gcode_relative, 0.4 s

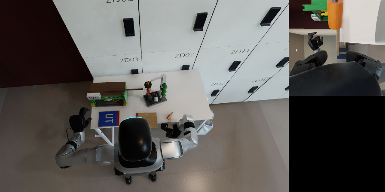R 200 -145 4, 28 96 -1, 0 -1 -100, 34, tips -16 64 127, -17 107 125, -50 44 58. L 270 289 132, 70 -38 -61, 65 -4 76, 46, tips 12 56 125, 13 110 132, 46 41 54. Camera -126 -34 1085, 46 -1 -89, -7 -100 -2

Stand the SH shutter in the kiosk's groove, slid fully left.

T1 G91 G1 X0.5 Y0.6 Z-0.5 A0.2 B0.2 C0.1 S30.6
T2 G91 G1 X-0.3 Y0.0 Z-0.2 A0.0 B0.0 C0.0 S50.7
